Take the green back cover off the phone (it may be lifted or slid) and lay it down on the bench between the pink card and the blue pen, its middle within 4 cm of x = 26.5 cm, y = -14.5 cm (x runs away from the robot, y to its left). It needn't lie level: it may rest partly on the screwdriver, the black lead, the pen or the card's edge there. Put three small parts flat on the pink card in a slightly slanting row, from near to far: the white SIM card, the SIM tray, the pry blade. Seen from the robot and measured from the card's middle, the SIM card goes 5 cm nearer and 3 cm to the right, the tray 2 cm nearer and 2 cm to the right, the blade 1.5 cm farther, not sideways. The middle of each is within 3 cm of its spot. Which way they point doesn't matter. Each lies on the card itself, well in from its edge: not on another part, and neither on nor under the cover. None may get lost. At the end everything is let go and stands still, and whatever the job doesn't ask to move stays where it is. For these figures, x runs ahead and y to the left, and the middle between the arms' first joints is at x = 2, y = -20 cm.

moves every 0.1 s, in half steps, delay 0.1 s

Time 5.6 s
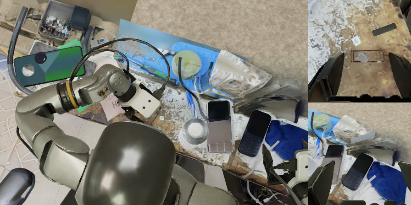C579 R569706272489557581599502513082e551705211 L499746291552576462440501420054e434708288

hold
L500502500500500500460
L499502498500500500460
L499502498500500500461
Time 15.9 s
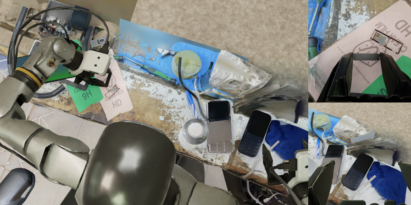C579 R569706272489557581599502513082e551705211 L470745315560577479472496404032e423695285

L501498510
L501498510
L501498510
L501498510
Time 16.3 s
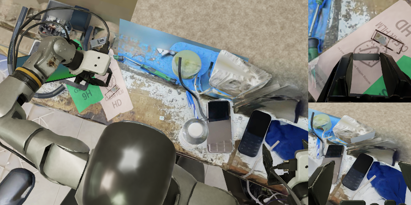C579 R569706272489557581599502513082e551705211 L470745315560577479472496404032e423695286

L501498510
L501498510
L501498510504498501514
L501498510504498501509
L501496510504496501506
L501496510
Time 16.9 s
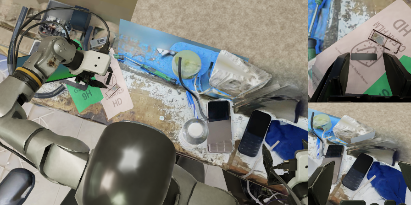C579 R569706272489557581599502513082e551705211 L470745315560577479472496404040e423695286

L501496508
L498496507
L508474499504502499500
L518452492504506499500
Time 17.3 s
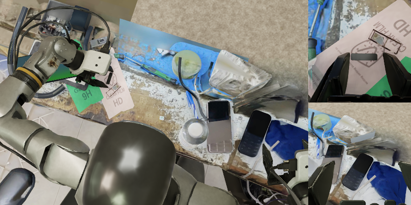C579 R569706272489557581599502513082e551705211 L470745316560578480473496404040e423695286

L561454461505510496483
L600464438506510494483
L622482418504510494491
L626494410503512497500
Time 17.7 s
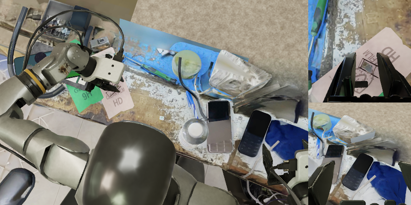C579 R569706272489557581599502513082e551705211 L484740306559578478468498405024e424695287

L605500421504510499500
L580504436504508501500e553550520
L548504461504504501500e540536512
L533498479506504500500
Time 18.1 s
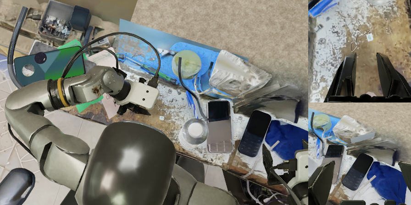C579 R569706272489557581599502513082e551705211 L501741293559577475463498407024e431703290

L513496496506502500500
L510492499
L505492503
L507492502
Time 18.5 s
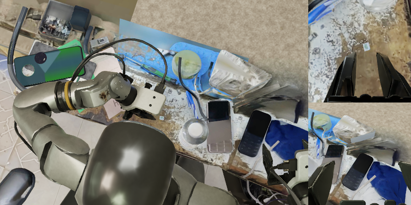C579 R569706272489557581599502513082e551705211 L501742292558578476464498407024e434705291

L507490502503502497500
L507490502503502497500
L507492502
L504494501
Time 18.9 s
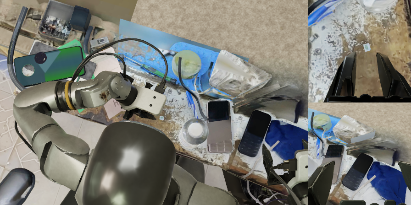C579 R569706272489557581599502513082e551705211 L502741292558578476463499407024e434705291

L503496501
hold
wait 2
L503508497500498500500
L508514493499494498500
